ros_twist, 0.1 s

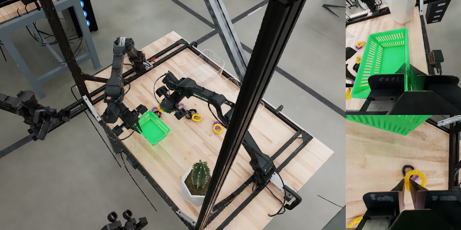R -100 95 84, -33 35 -88, -3 93 38, 9. L -291 53 129, 18 -63 -75, -98 -2 -22, 4. Camera -596 -547 1223, 37 43 -83, 76 -65 0

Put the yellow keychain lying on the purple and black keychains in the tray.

right_twist: {linear: {x: -0.037, y: -0.060, z: 0.112}, angular: {x: 0.10, y: -0.39, z: 0.56}}
right_gripper: {position: 0.000}
left_twist: {linear: {x: 0.000, y: 0.000, z: 0.000}, angular: {x: 0.00, y: 0.00, z: 0.00}}
left_gripper: {position: 0.000}
